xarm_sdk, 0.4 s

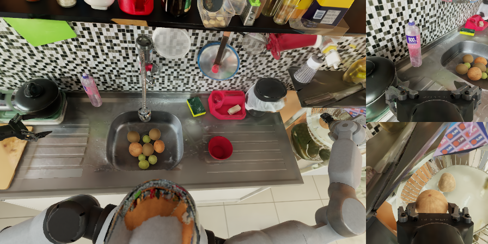R 710 -706 254, 66 -27 -70, -61 -73 -29, 69. L 304 578 280, 71 -41 -57, -50 -86 -1, 102. Camera -2 -3 1113, 50 2 -87, 23 -97 11
right.set_servo_cartesian([709.8, -706.4, 254.1, -157.3, -40.4, -55.0])
right.set_gripper_position(579)
left.set_servo_cartesian([303.9, 577.8, 280.1, -179.2, -55.2, -30.8])
left.set_gripper_position(850)

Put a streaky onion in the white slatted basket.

right.set_servo_cartesian([707.8, -708.8, 218.1, -157.8, -40.3, -54.9])
right.set_gripper_position(245)
